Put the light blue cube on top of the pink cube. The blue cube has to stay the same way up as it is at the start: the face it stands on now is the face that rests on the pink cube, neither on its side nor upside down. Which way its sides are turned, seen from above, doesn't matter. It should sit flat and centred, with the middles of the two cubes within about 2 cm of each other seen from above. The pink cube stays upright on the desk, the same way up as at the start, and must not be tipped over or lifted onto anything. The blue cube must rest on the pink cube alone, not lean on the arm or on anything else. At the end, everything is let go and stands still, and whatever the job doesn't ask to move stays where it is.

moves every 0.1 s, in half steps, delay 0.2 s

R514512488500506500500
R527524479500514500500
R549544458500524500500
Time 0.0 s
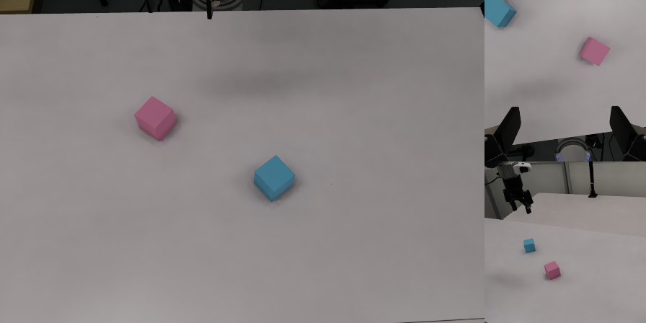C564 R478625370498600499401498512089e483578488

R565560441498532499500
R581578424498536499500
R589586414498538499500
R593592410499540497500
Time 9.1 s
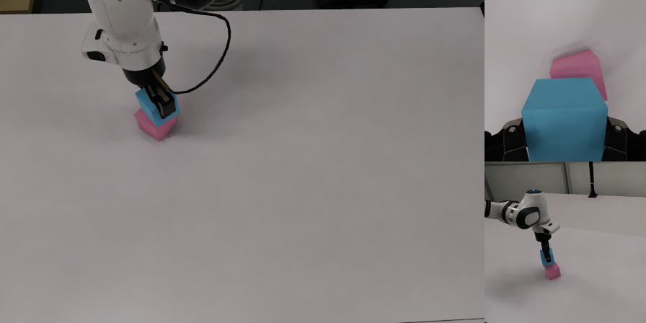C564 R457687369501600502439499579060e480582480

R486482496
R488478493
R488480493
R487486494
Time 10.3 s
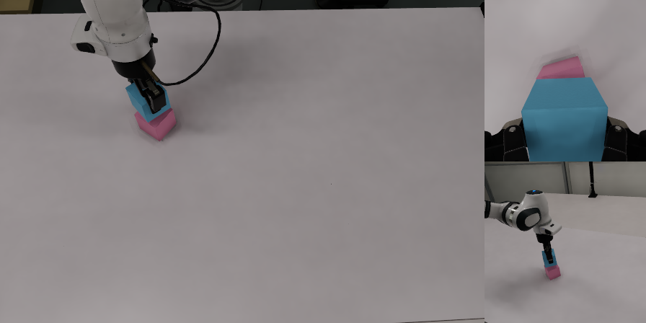C564 R453685370500600500438500578060e479581482

hold
hold
hold
hold
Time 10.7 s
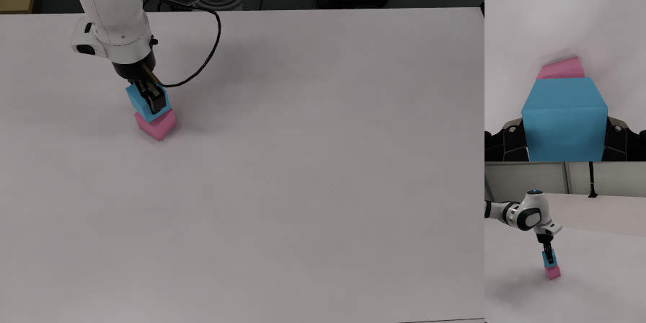C564 R453686370500600501438499578060e479581481

R502504501
R503510503
R503510503
R503516503
R506518502
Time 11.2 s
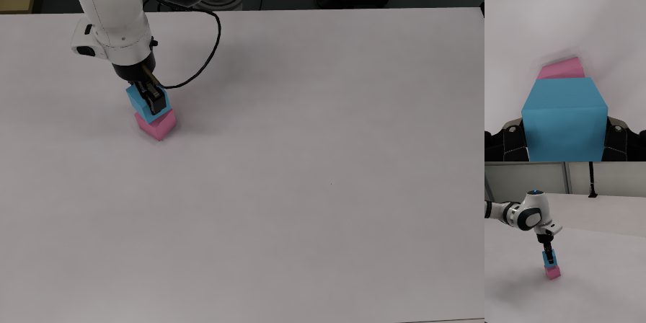C564 R453686370500600501438499578060e479581481

R504516502
R504518502
R504520500
R504518500
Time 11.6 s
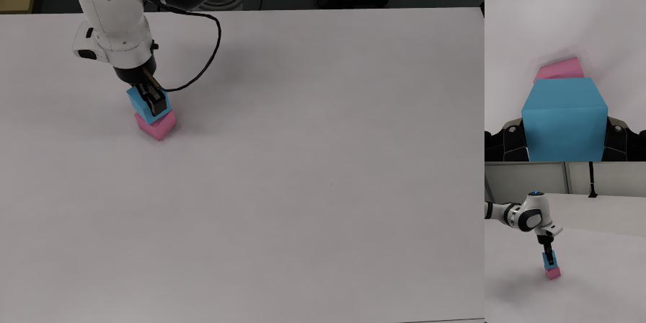C564 R453688370500600503438498578060e479582480

R504520500
R505522498
R505518498
R505514498494500499490
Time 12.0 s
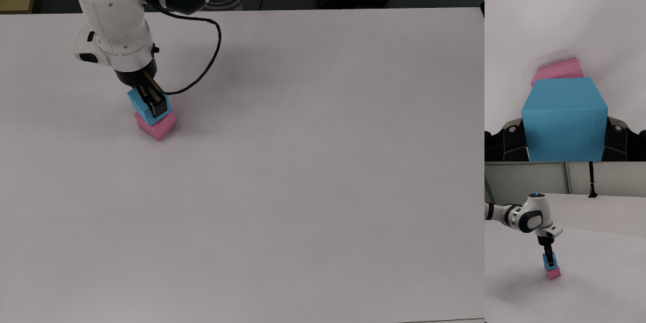C564 R453690371500600504438497578060e479582479

R507510499494500499490
R506508501494500499490
R506506501494500499490
R506506501494500499490
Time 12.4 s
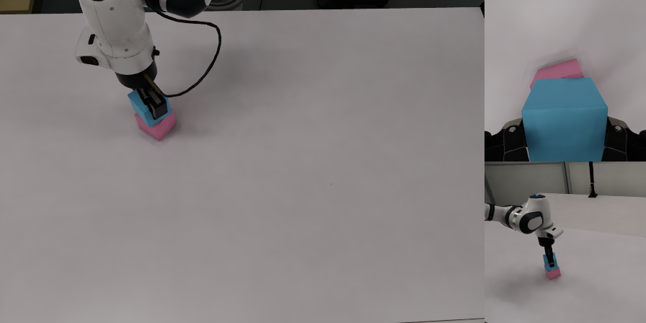C564 R453691370499600504438497578060e479583478

R507506503
R507504503
R500500500500500500490
hold
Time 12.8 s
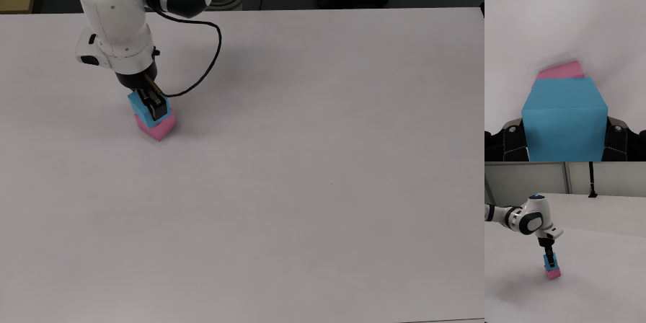C564 R453691370499600502438498578060e479582479

hold
hold
R500500500500500500529
R500500500500500500529
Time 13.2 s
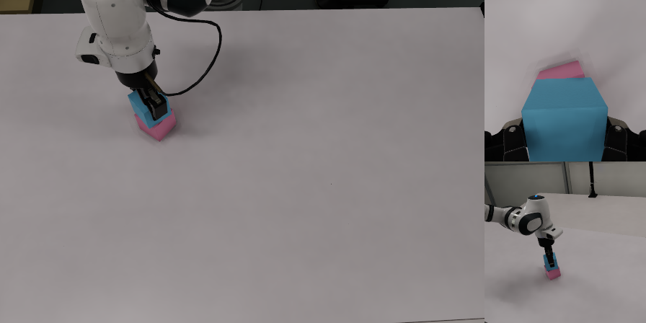C564 R453691370499600501438499578060e479582479

R500500500500500500529
R500500500500500500522
R498500499500500500510
R498498499
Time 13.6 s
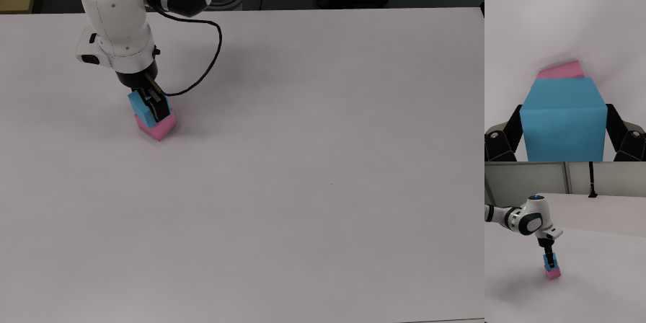C564 R453692370499600501438498578084e479582479

R498498499
R498498499
R498498499
R498498499
R498498499
R498498499
R498458499
R498416499
R499370502
R499338506
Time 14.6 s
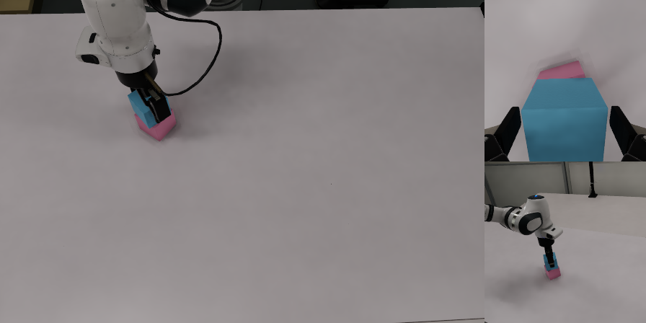C564 R453690370499600501438499578088e479582480

R498374510
R497422512
R495472511
R496498509506502502500
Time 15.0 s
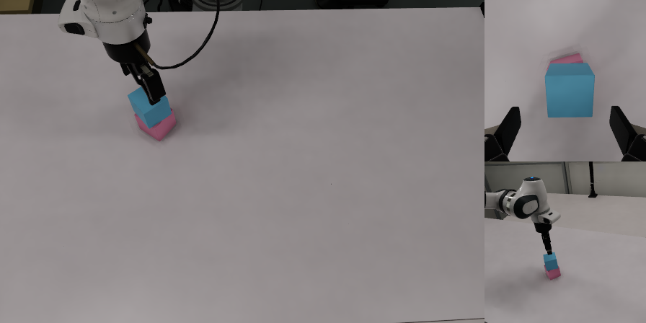C564 R453671369500600499437501578088e479580484

R494504508506502502500
R496502505
hold
hold
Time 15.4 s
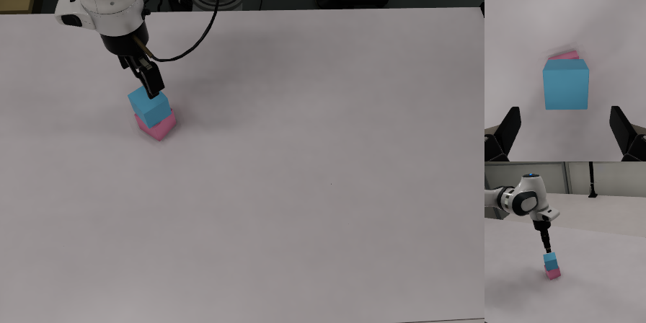C564 R453669370500600500437499577088e479579486

R500496496
R502496496
hold
hold
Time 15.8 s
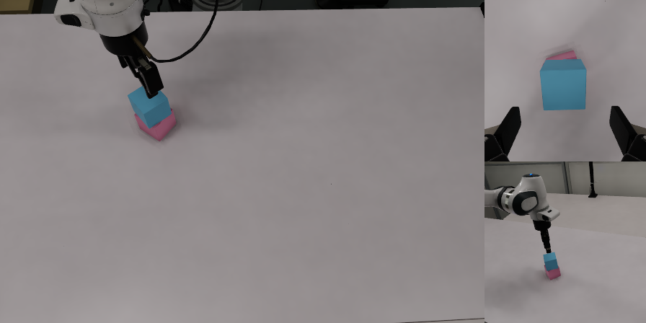C564 R452669370499600501437499578088e479579486

hold
hold
hold
hold
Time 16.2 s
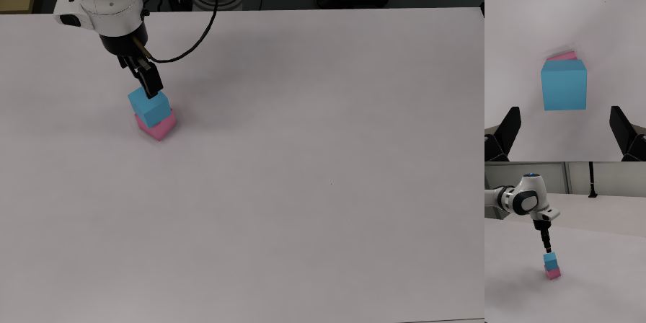C564 R452669370499600501438499578088e479579485

hold
hold
hold
hold
